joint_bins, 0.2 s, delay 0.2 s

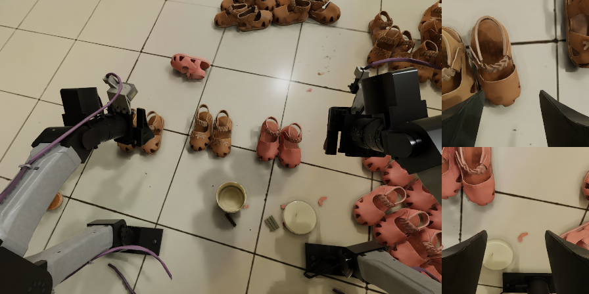R joints 18 75 73 -62 8 14, 268 -244 191, 46 0 -89, 2 -100 1, 66. L joints 6 73 47 -28 20 10, 305 289 108, 59 -29 -75, -25 -95 16, 62. Camera 57 0 707, 34 8 -94, 9 -99 -5

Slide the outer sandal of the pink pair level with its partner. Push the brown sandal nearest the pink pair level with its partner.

147 126 108 145 140 146 125 104 134 133 121 113 105 111
